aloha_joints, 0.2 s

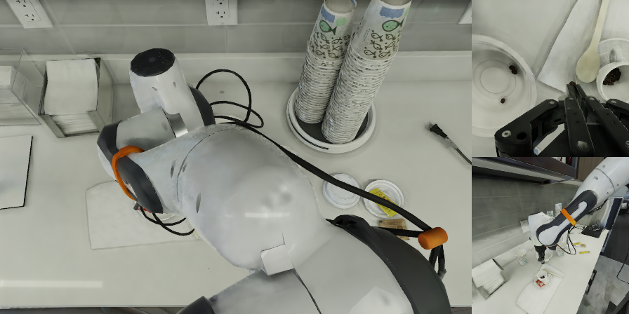R joints 23 35 8 -99 -6 132 -11, 564 343 86, -4 -2 -100, -72 69 2, 7. Camera 204 157 893, 44 7 -89, 14 -99 -1
[0.410, 0.610, 0.148, -1.731, -0.104, 2.306, -0.187, 0.08]

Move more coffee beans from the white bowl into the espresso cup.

[0.464, 0.539, 0.157, -1.827, -0.126, 2.372, -0.127, 0.00]
